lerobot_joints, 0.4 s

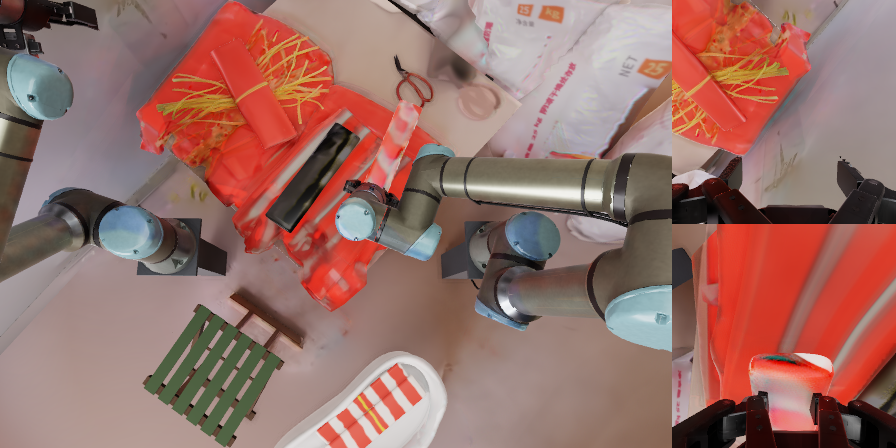R joints 159 -93 134 -130 -121 91, 139 -110 113, 48 -19 -86, 37 93 0, 37. L joints 72 -126 112 -103 -82 -15, 374 507 418, 46 1 -89, 0 100 1, 88. Camera -171 -15 1084, 22 0 -98, 1 -100 0
{"right_j1.pos": 158.6, "right_j2.pos": -93.4, "right_j3.pos": 134.0, "right_j4.pos": -130.3, "right_j5.pos": -121.3, "right_j6.pos": 91.3, "right_grip.pos": 43, "left_j1.pos": 71.5, "left_j2.pos": -126.2, "left_j3.pos": 112.4, "left_j4.pos": -102.9, "left_j5.pos": -81.6, "left_j6.pos": -15.5, "left_grip.pos": 100}

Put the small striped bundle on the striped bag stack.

{"right_j1.pos": 172.5, "right_j2.pos": -79.8, "right_j3.pos": 115.2, "right_j4.pos": -111.9, "right_j5.pos": -118.6, "right_j6.pos": 117.6, "right_grip.pos": 0, "left_j1.pos": 71.5, "left_j2.pos": -126.2, "left_j3.pos": 112.4, "left_j4.pos": -102.9, "left_j5.pos": -81.6, "left_j6.pos": -15.5, "left_grip.pos": 100}
